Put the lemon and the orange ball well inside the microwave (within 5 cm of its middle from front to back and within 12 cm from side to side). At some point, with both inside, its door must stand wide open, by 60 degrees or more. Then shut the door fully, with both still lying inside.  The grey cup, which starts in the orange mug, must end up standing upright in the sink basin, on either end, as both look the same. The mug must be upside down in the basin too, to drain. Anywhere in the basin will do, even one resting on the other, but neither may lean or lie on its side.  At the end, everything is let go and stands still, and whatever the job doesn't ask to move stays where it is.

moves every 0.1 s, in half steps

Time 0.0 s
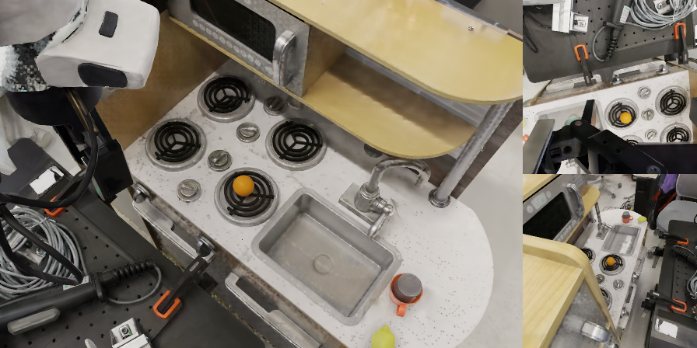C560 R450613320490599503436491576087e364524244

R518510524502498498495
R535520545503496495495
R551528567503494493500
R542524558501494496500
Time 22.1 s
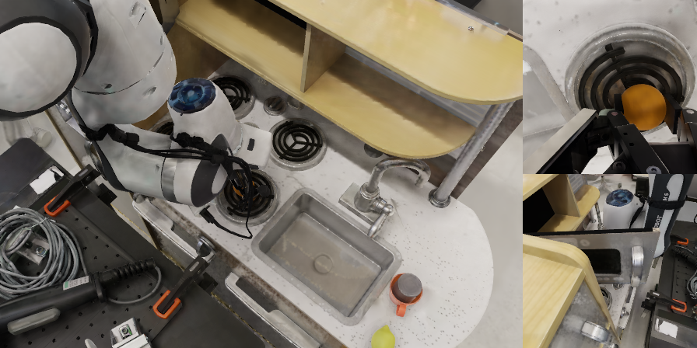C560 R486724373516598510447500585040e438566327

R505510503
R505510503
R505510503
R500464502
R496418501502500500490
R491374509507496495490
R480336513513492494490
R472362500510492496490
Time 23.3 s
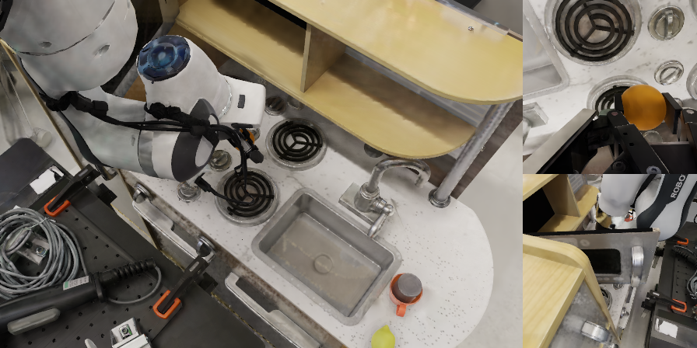C560 R486693383524593528440491579040e430548319

R447334527530476485490
R450332528530476483490
R455338537530476483490
R461344547529476481490
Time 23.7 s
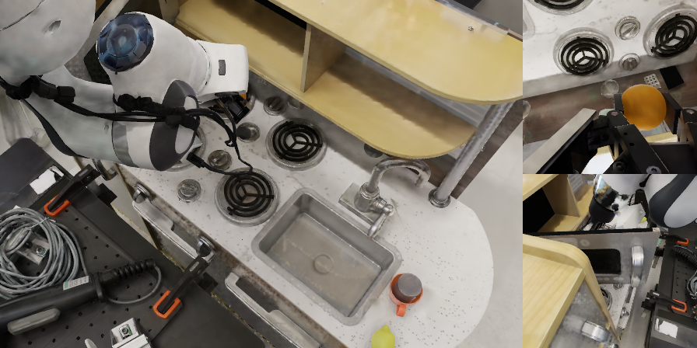C560 R483671392528584547430484570040e424538314

R475378557526482484490
R486410563522486486490
R496438567520490489490
R514470575517494489490
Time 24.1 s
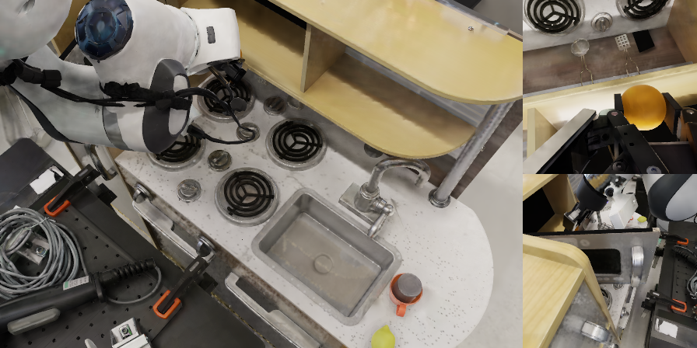C560 R482658402530575559425481563040e421536312

R529494582513498492490
R535514583511500492490
R529520570507500495490
R526524561505500495490
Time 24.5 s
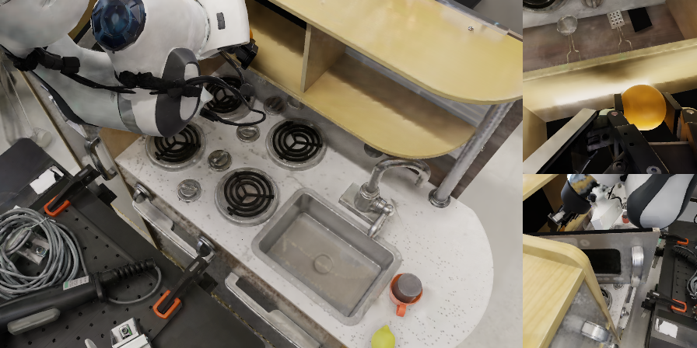C560 R487659412533571562425480563040e423541318

R524522551
R523518545504500497490e523536521
R520514539
R515512534504500497490
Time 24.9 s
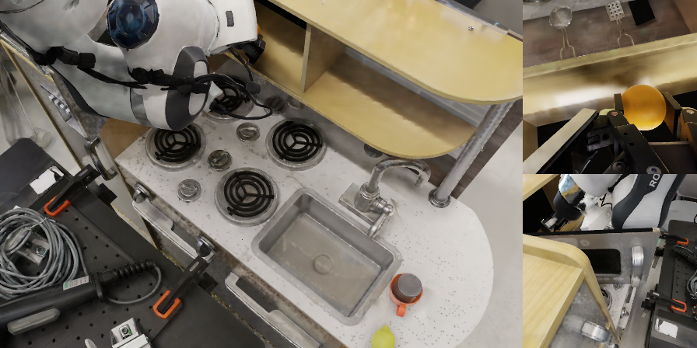C560 R490662418535570563425480564040e425546322

R514508526
R514506522
R511504520
R509504521
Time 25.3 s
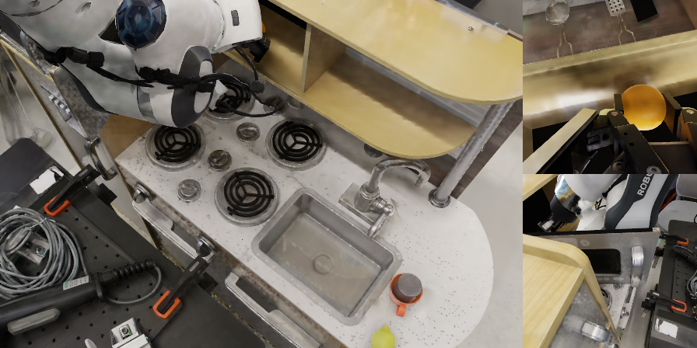C560 R492664421535569563425480564040e427549324

R509504519502498500490
R506502515
R504500510
R501498506
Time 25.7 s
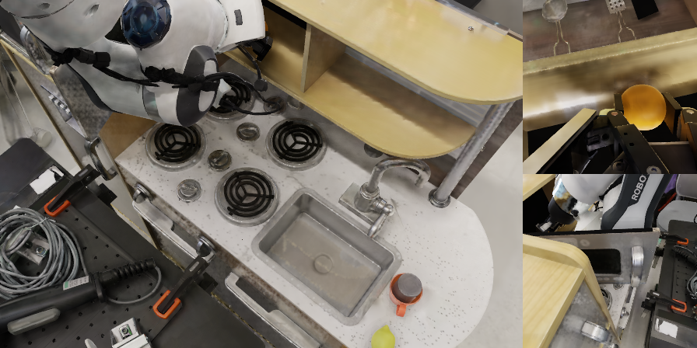C560 R493665423536569564425480563040e427551325

R498494502
R498494502
R498494500
R498494500
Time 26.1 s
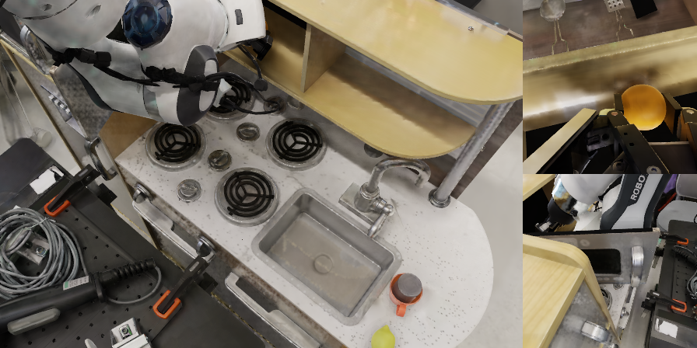C560 R493665423535568564425480563040e428551325

R500496498
R500496498
R498496498
R498496498
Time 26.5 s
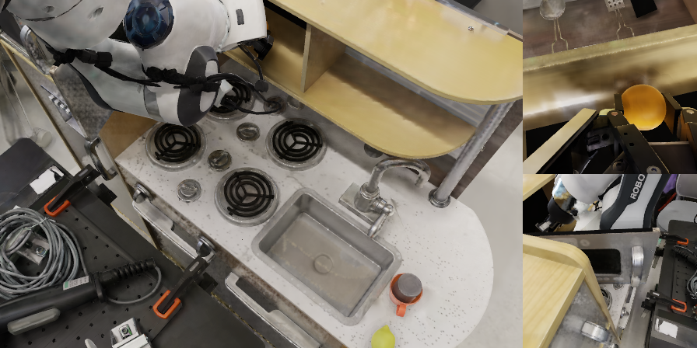C560 R493665423535568564425479563040e428551325

R498498498
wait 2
R498498498500500500514
R497498496498500500513
R497500496498500500513
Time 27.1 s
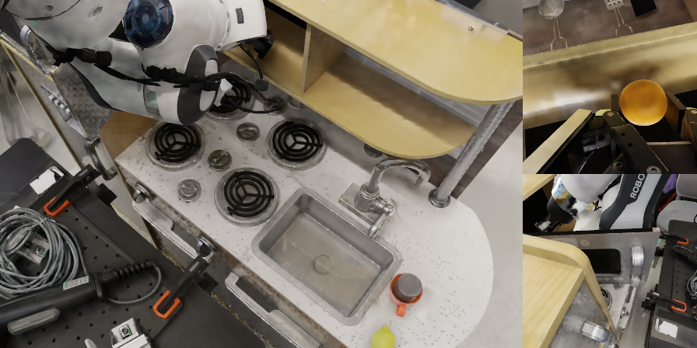C560 R493664423535568564425479563050e428551324

R497500496498500500508
R497502496
R497502496
R497502496
R497502496
R498502498
R498500498
R498500498
R486486474
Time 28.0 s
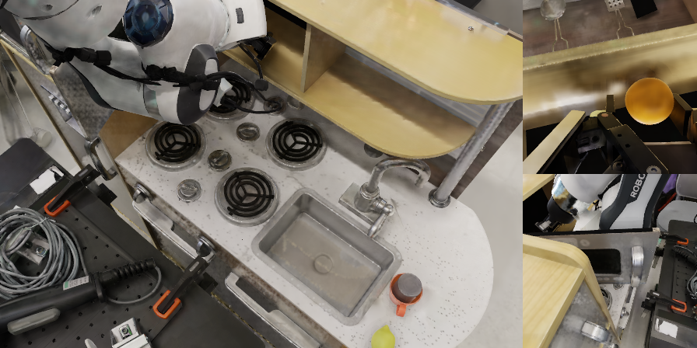C560 R493664423535569564425480563054e428550324

R476472449496500501500
R469462434
R469458418490500502500
R467460408484500502500
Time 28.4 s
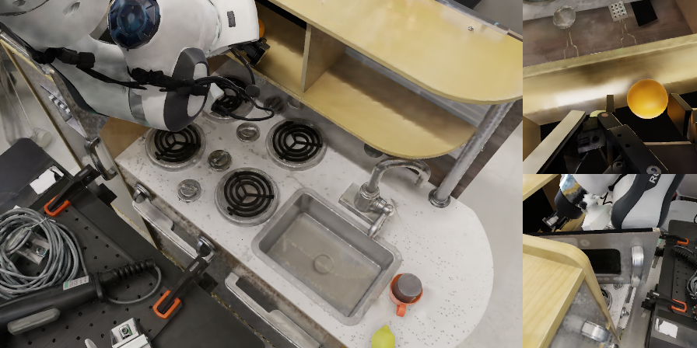C560 R490661415534571561425481564054e425544320

R468464398478500503500
R475472419482500503500
R489482417487510506500
R504494412489520510500
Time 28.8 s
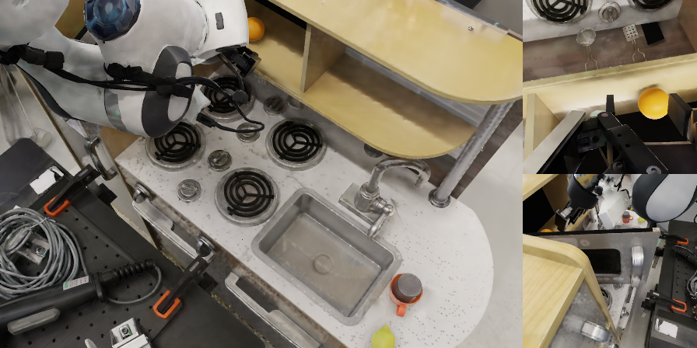C560 R486658402534577554427486566054e421536312

R514504411492526511500
R526512411496536515500
R533516416501544518500
R529512439502538516500
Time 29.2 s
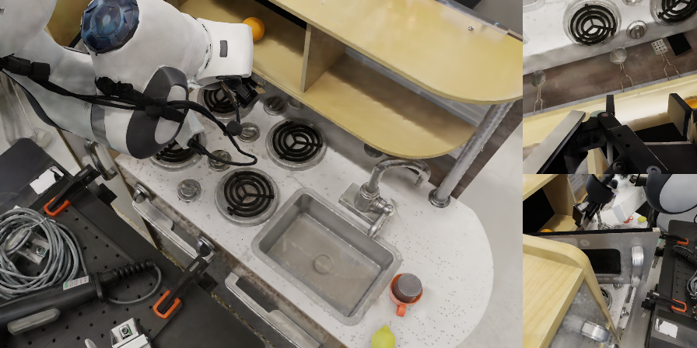C560 R490661388536581545438484577054e419532309

R533516442504542515500
R539518441507548517500
R549524436509554519500
R552528433509556519500
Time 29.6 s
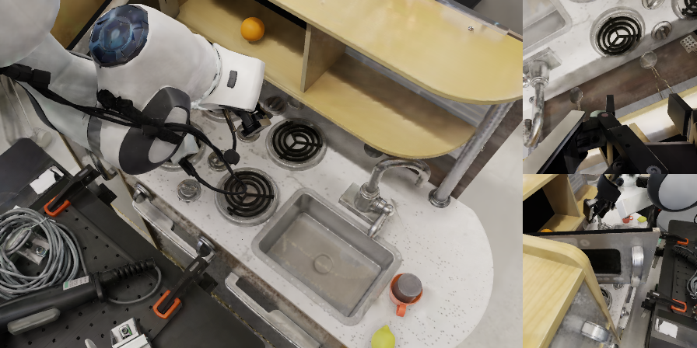C560 R495665378538584538458479588054e420532308

R556530432509558519505
R560534432509558519505
R564536431511560519500
R566540431511560519500
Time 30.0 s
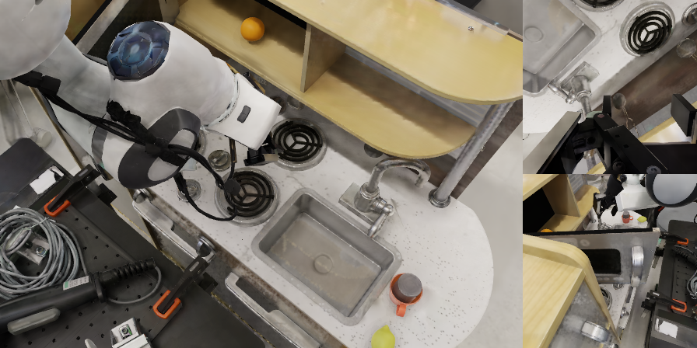C560 R501669366539587530485474595059e421532307

R568542433511560519500
R569544435511558519500
R572542440511558517500
R574544444511560517500
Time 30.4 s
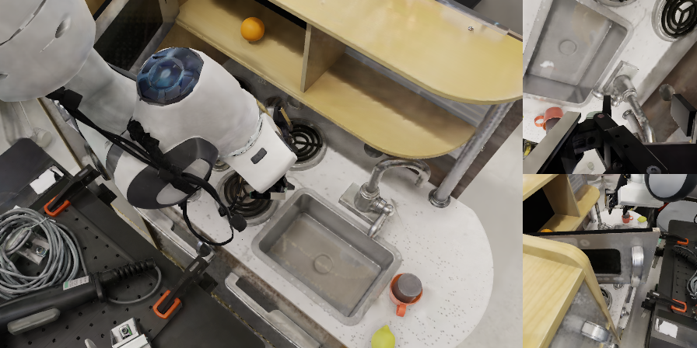C560 R507674353537590521514472595059e425534305

R574544446511560517500
R575546448511560517500
R577546447511558517505
R578546445511560517505
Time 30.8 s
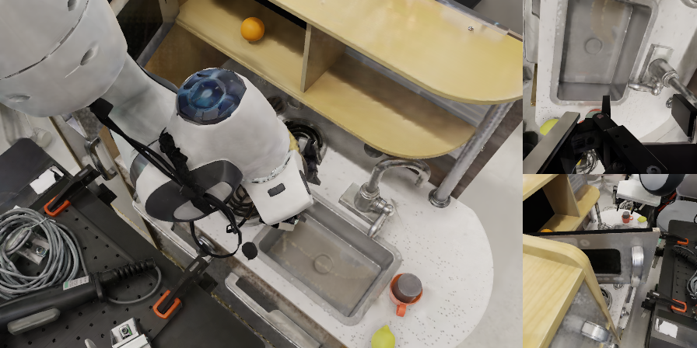C560 R514679341534593514542472586062e429536304

R578548445511560517505
R578548445509560517500
R578550445509560517500e551550514
R580550445509560517500
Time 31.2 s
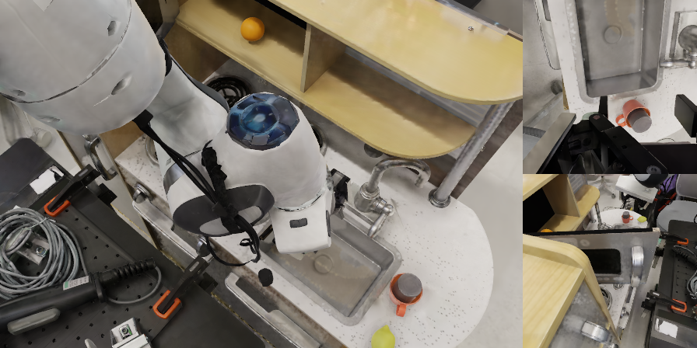C560 R521684330527596508566476571065e435539303

R582550443508560515500
R584552440508558515500
R585554436508560515500
R585554434506560515500
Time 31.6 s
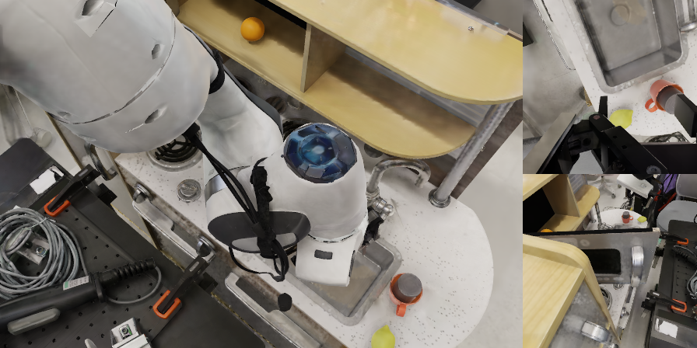C560 R528690319519598504585482549065e440544303

R585554434506560515500
R585554436506560515500
R585558438506560513505
R585562436506560513505
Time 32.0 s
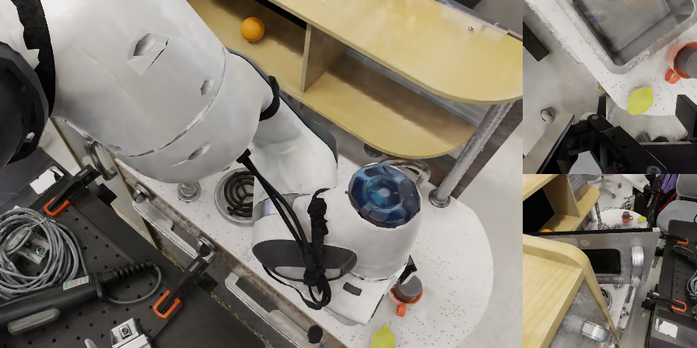C560 R535695308510599503596489524068e446550302

R570552457504544510500
R568558459504542510500
R567562461504542510500
R563558466503540508500
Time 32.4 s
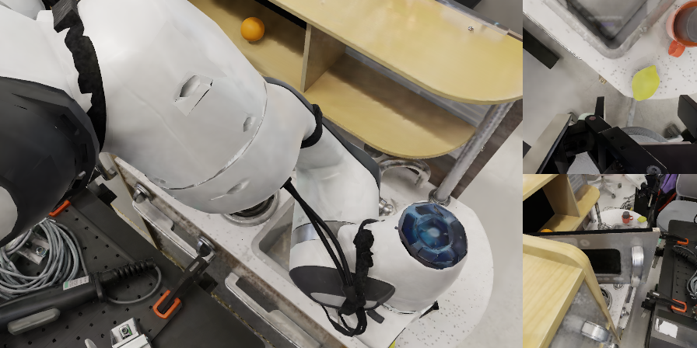C560 R540700300504600503600496505070e452556300

R556566473503532504500
R548568484502522502500
R540568494502518500500
R535564501502514500500
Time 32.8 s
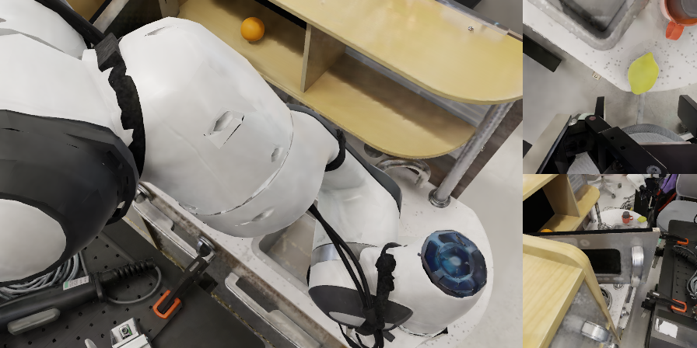C560 R544706296502600503600499496070e456563299

R533558505502512500500
R531550505502512500500
R531544505504512497500
R531542503504512497500
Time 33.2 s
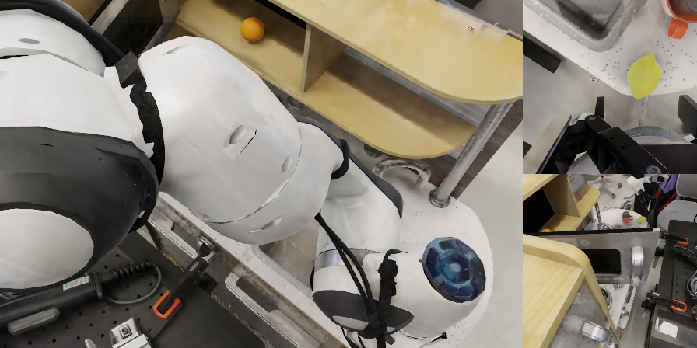C560 R544711296501600502600499494070e458567300

R529542504504510497500
R529542502504510497500
R527536504504510497500
R525530504504510497500
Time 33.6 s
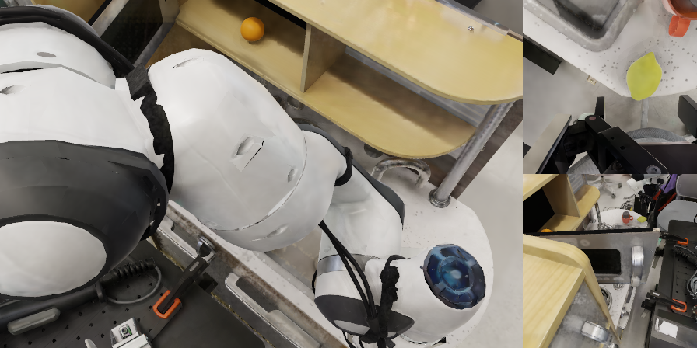C560 R545713295500600503600500493070e459569299

R525526506504508497500
R524522508504508497500
R524522508504508497500
R521522507504508497500
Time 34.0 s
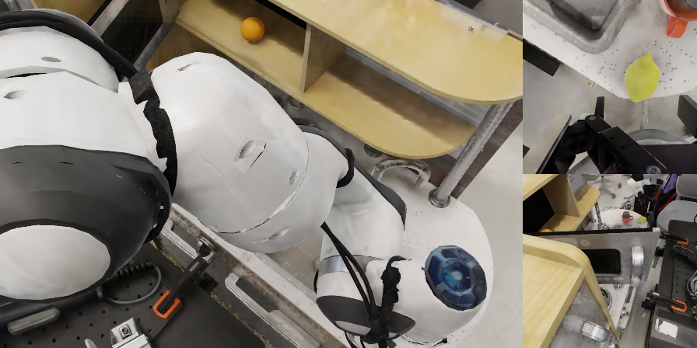C560 R546714296501600503600499492070e459570299

R519522505502506498500
R514516502
R510510500
R506502501
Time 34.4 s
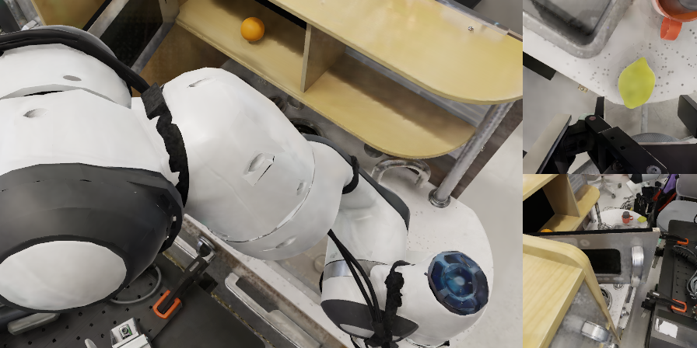C560 R548717296501600504599499490070e460573299

R502496502
R500494502
R498494500
R496496499
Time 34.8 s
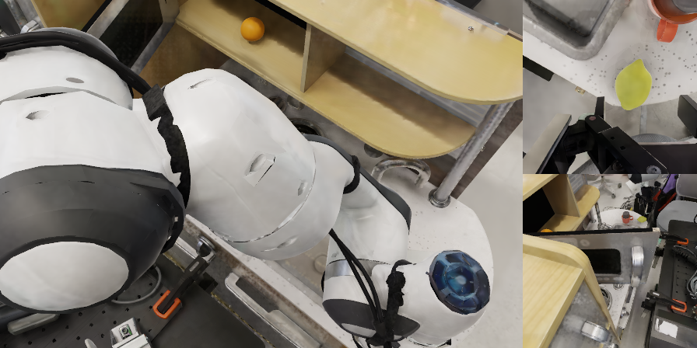C560 R548717296502600504599499489070e461574299

R496496499
R496496499
R496496499
R496496499
R496496499
R497526505
R500554512
R500568514
R506572509
R513568504
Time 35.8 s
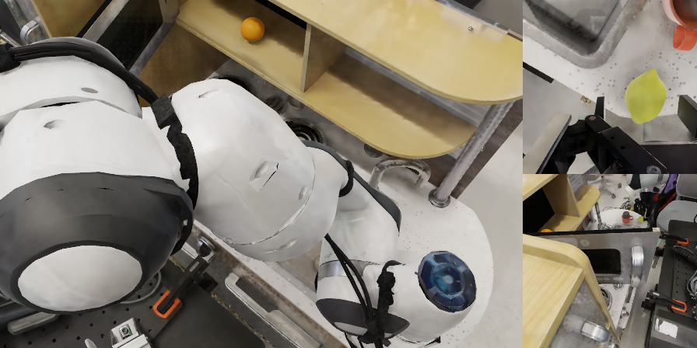C560 R546723298501600504600500490070e461577299

R518550501
R520536501
R520524501
R519518503
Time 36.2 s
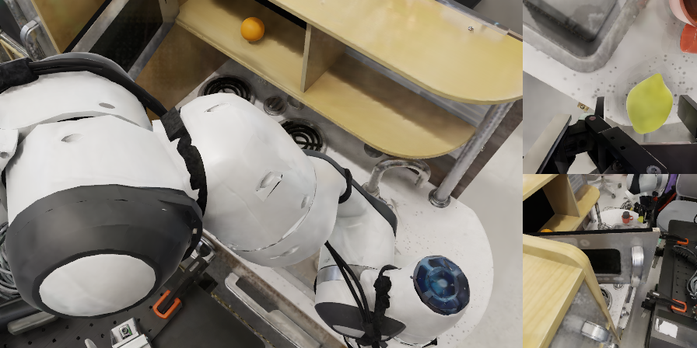C560 R547727298501600503600499490070e462581300

R516514501502502498460
R514514502502502498460
R512514502502502498460
R512514502502502498460
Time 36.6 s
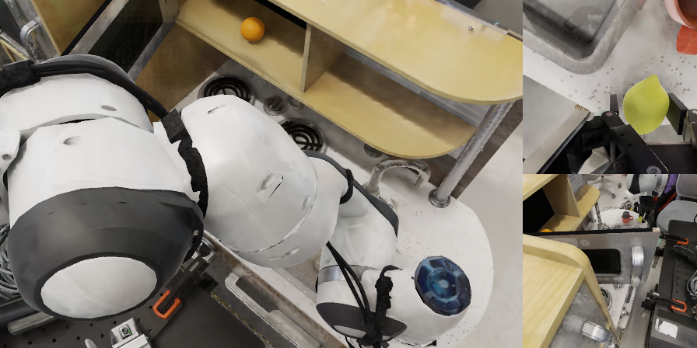C560 R547727298501600504599499490043e462582299

R510514500500500500460
R508512501500500500461
R502512500500500500464
R498512498500500502464
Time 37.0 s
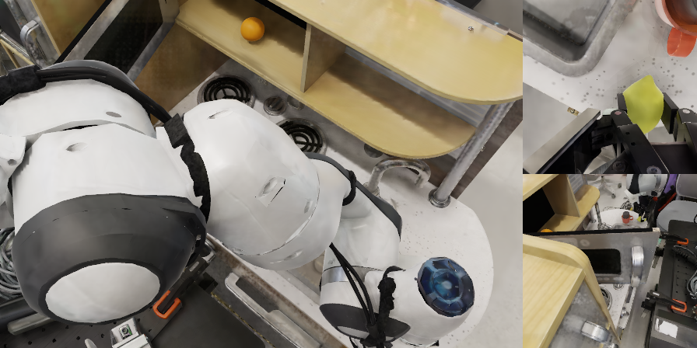C560 R549727298502600504599498489035e463582299

R496512499500500502464
R494512499
R494512499
R494512499
R494512499
R492464501498498500490
R488414502498496500490
R475384524497482494490
R459358545496466488490
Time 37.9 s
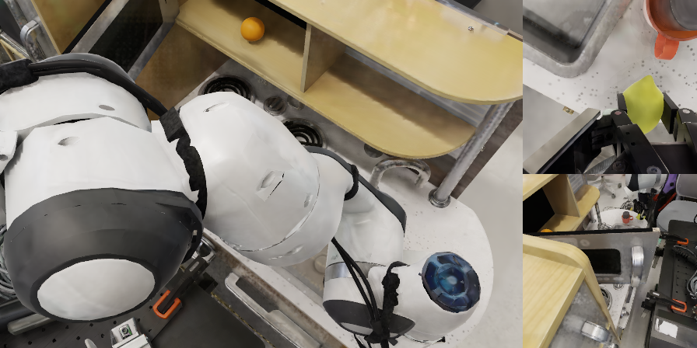C560 R551722300505600505600495491035e462579300

R435362563494452485490
R414378570491446483490
R404400570491444483490
R401412564491442483490
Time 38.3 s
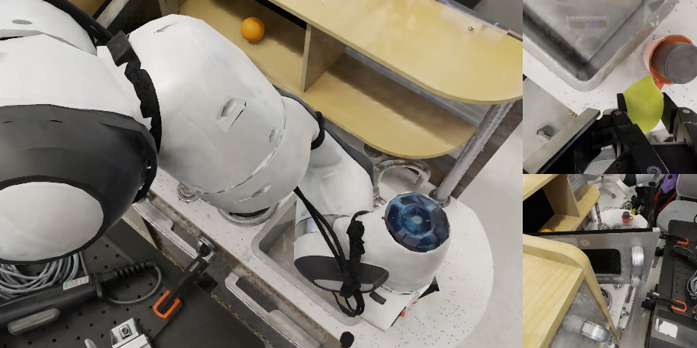C560 R547709313514599505598485514035e455566304

R417430537492456489490
R422430535492456489490
R427426536492452487490
R438434528494460489490
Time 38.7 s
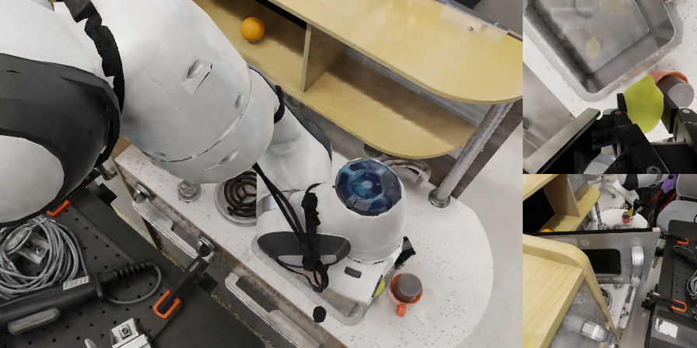C560 R540703321521598505592479533035e450559306

R431432537494458489490
R428428544494454487490
R437436534494460489490
R432432541492456487490
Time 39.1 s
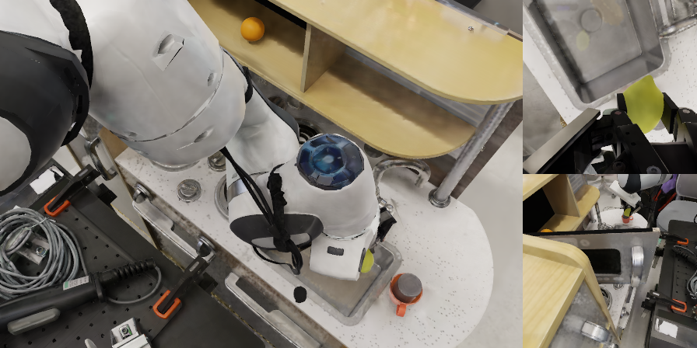C560 R535698329526596508583473549035e446553307

R430430543492452485490
R438438532492460487490
R433434537494458487490
R432430541492454485490
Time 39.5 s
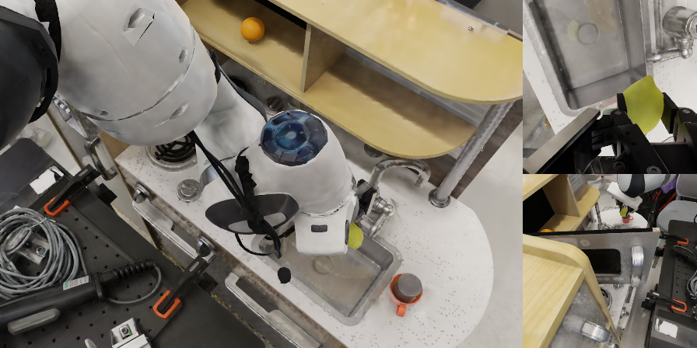C560 R531693337532594511571468563035e442549308

R440438530492460487490
R435436537492456487490
R430432543492452485490
R438440530494460487490
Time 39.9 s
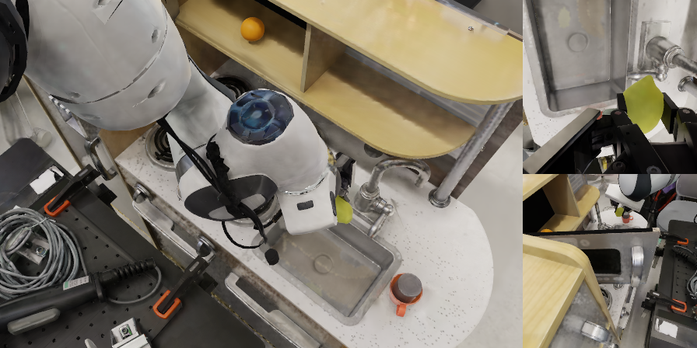C560 R526687345536592516556465575035e439546308

R435436535494458487490
R433434539492454485490
R442442527492460487490
R437438536492458485490
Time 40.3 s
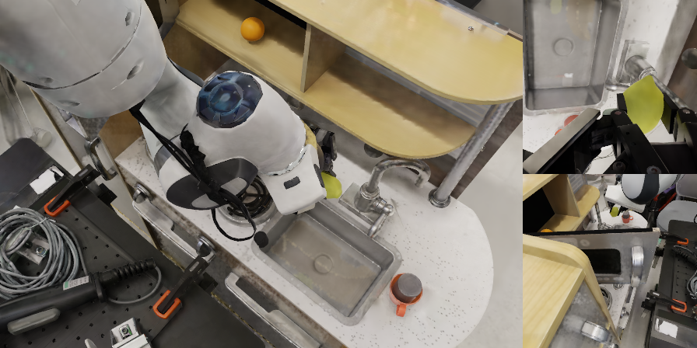C560 R521682353539590521539463584035e435543308

R432436541491454483490
R440444530492460485490
R435440535494456485490
R433436539491452483490
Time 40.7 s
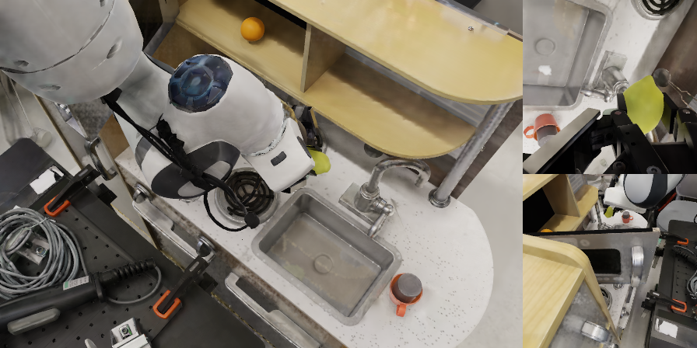C560 R516677361542587527521462590035e432540308

R444444527492460487490
R440440532492458485490
R435436539491454483490
R442444527494462485490
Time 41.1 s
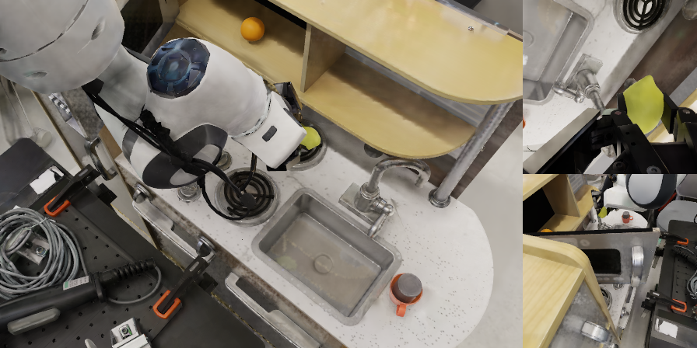C560 R511671369542584533501463593035e429538308

R439442534493458483490
R435440539493454481490
R444448529491460483490
R443448535491458483490
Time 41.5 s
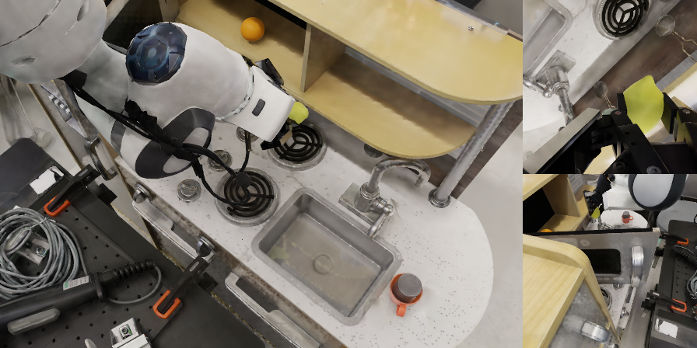C560 R506666377542582540482465592035e427536308

R442446546493456481490
R449452536493462483490
R455454546493462481490
R458456557495460479490
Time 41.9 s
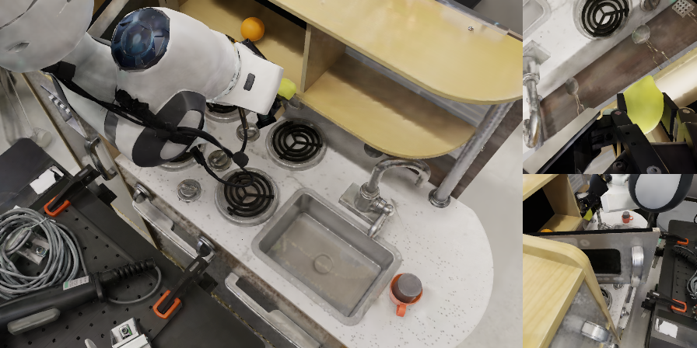C560 R501662386541579545465468588035e425535308

R465458558495462479490
R480470568497466478490
R496484576499470478490
R505496582501474478490
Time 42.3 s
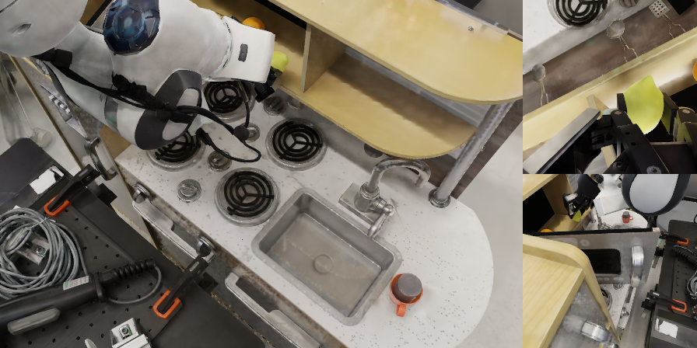C560 R499658396541575551451471582035e425537311

R507504570501478480490
R512514561499484482490
R518516550498486484490
R519514542498490486490e511532531
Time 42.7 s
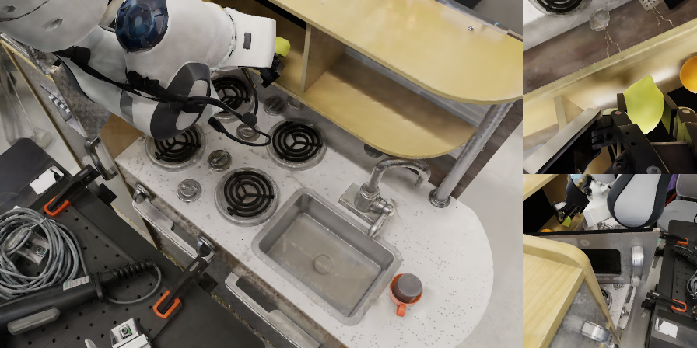C560 R501661406542572555445472579035e427542317

R520508535498490488490
R515504530498492488490
R510500525498492490490
R509498519498494490490
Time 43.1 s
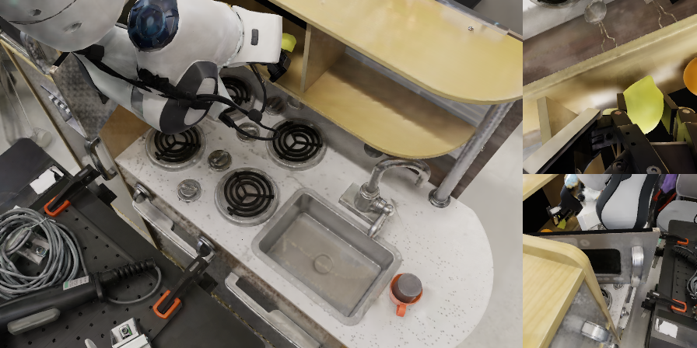C560 R503663410543571556443473578035e429547320

R507498517499494492490
R504498515499494492490
R503498518499492492490
R500496512499492492490
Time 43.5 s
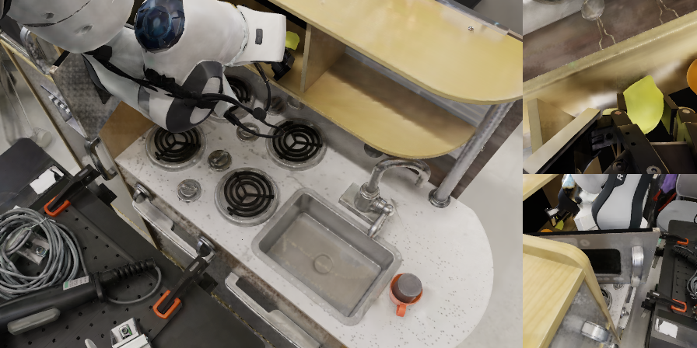C560 R505664413543570557442473577035e430549321

R497492509499494492490
R496490503497494492490
R496488499497494492490
R494488499497494492490
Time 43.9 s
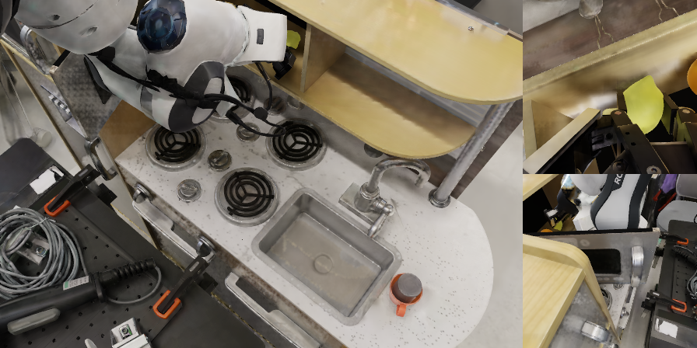C560 R505665414544569557442473577035e431550322

R493488497497494494490
R493490497497496494490
R493492497
R493492495
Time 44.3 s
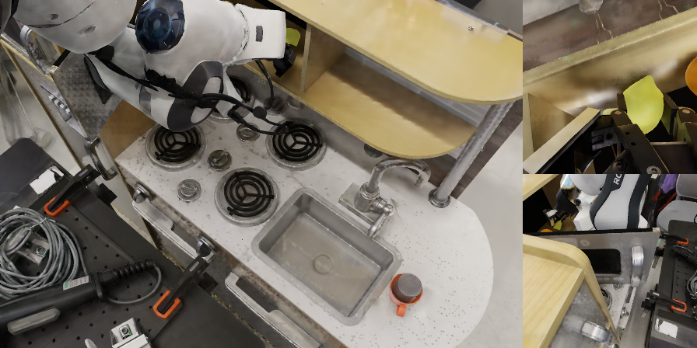C560 R505664414544569558440475576035e430550322

R493494493
R496496490
R496496490
R496496490
